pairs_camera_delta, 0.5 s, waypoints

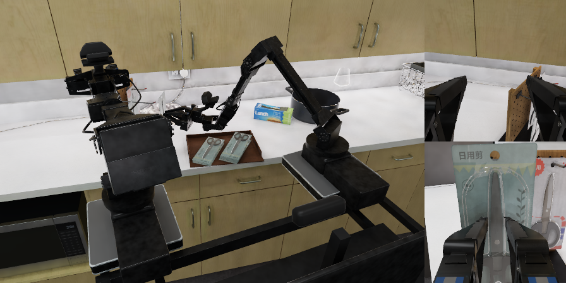R -174 -107 1183, -97 -21 12, 21 -53 82, 19. L -327 -194 848, -43 -51 74, 90 -22 37, 65. Camera 747, 0 -85 -53

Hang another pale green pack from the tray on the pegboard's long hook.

R: position x=-14 y=+13 z=+11 rotation rx=-0.6 ry=+0.3 rz=-0.2 grip=-6 | L: position x=+0 y=+0 z=+0 rotation rx=+0.1 ry=-0.1 rz=+0.1
